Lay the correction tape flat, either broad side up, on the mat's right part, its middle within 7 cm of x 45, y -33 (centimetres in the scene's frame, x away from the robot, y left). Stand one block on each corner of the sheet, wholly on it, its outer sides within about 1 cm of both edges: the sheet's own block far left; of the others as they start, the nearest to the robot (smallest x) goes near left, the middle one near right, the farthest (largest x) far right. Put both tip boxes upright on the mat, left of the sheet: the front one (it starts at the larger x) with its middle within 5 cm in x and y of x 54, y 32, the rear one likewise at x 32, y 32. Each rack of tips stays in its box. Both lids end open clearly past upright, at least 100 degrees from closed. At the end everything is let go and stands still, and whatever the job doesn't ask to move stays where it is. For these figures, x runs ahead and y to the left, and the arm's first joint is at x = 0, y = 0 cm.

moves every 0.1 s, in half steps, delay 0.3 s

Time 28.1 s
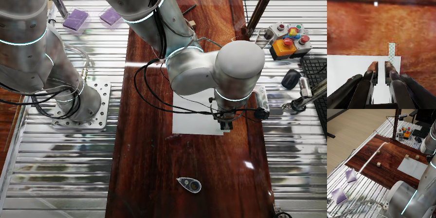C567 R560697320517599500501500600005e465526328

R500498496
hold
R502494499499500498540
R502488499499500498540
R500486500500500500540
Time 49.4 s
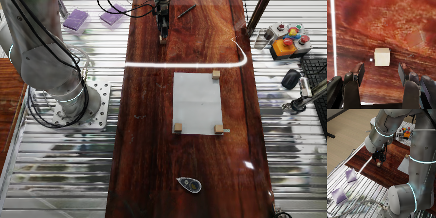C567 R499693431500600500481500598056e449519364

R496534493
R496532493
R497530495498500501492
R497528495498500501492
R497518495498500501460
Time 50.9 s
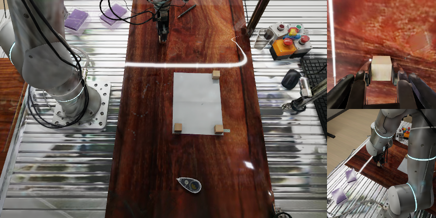C567 R499700430499600499481500598030e452521368

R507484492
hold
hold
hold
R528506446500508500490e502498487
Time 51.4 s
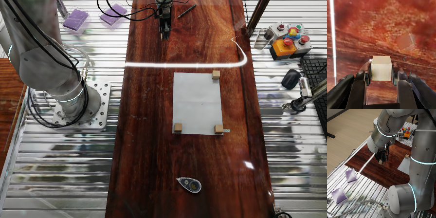C567 R501693426500600500481500598030e448518361

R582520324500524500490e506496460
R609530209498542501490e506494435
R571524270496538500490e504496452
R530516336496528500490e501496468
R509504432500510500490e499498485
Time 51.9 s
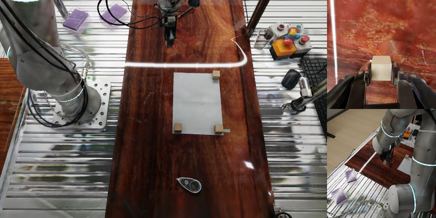C567 R510694410500600502486498599030e448518358

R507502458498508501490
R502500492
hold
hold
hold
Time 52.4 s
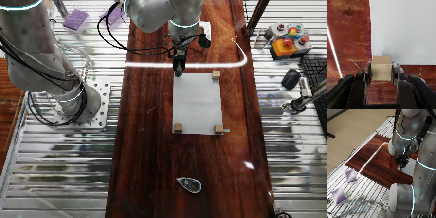C567 R516697381500600500503500600030e448517351

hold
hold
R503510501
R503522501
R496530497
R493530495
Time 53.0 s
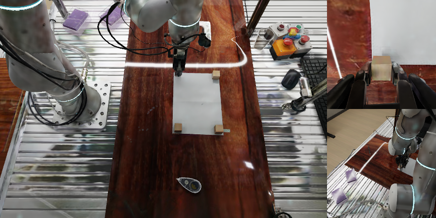C567 R517697381500600500503500600030e449517352

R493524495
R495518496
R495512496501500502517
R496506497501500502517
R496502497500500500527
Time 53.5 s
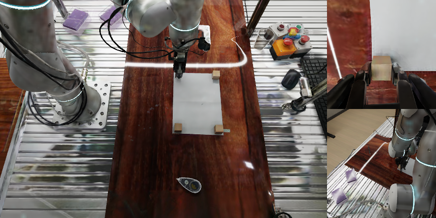C567 R517702382500600500503500600030e453519354

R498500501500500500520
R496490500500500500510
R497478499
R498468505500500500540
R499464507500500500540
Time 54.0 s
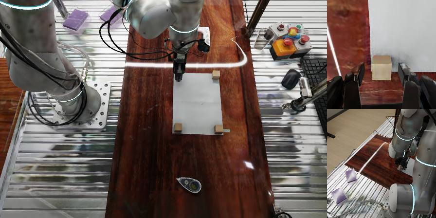C567 R517703381500600500503500600056e453519354

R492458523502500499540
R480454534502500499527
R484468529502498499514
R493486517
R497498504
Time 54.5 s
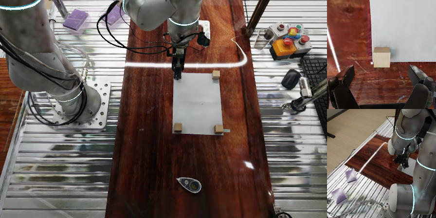C567 R515696382499600499504501600091e447516351

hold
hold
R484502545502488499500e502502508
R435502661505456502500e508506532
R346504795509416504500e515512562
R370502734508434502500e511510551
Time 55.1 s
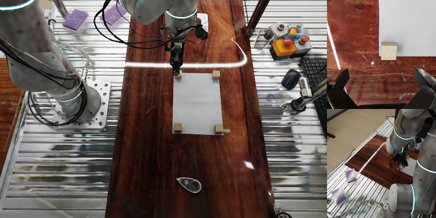C567 R514693386500600500502500600098e443515351

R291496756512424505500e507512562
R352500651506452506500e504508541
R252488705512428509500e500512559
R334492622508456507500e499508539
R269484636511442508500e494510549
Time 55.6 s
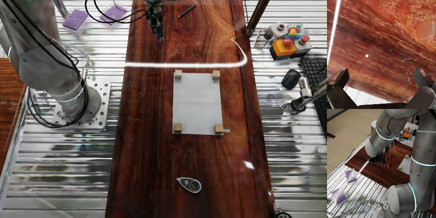C567 R484693435497600505454494589098e445517360

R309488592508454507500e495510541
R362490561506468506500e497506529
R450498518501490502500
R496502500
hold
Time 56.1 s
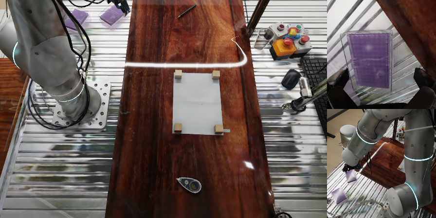C567 R440689465488599510423485562098e444519370

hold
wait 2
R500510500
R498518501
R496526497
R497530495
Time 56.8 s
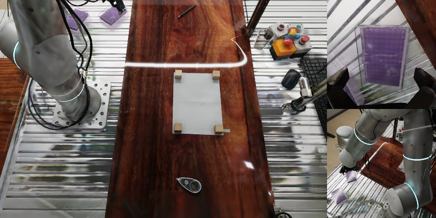C567 R437689466488599510422484560098e444520372

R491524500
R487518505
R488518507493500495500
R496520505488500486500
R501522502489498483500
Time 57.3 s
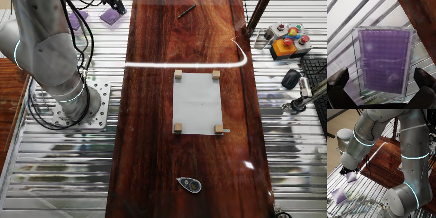C567 R436694467488599510422484560098e445521376

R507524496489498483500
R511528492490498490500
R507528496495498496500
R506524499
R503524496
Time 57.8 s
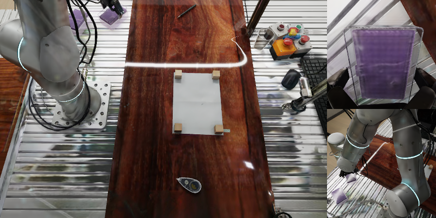C567 R435699466499600501421498561098e441523383

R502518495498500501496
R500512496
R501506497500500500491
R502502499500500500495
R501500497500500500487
